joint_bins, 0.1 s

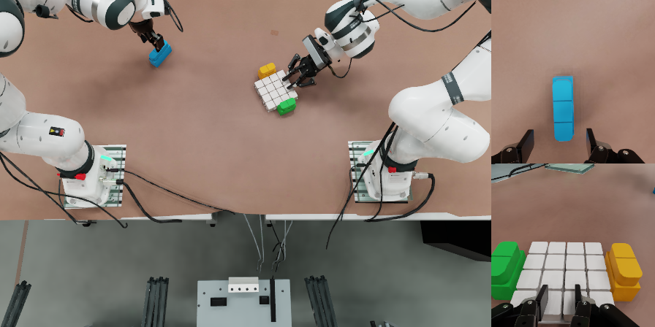R joints -37 45 57 -144 45 154 -145, 301 -195 39, -35 75 -56, 91 42 0, 35. L joints -7 9 -18 -140 6 147 7, 434 309 102, -1 1 -100, -61 -79 0, 64. Camera -289 -20 1163, 24 -1 -97, -2 -100 0

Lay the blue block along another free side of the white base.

128 128 128 128 128 128 128 99 127 134 129 130 131 132 125 183
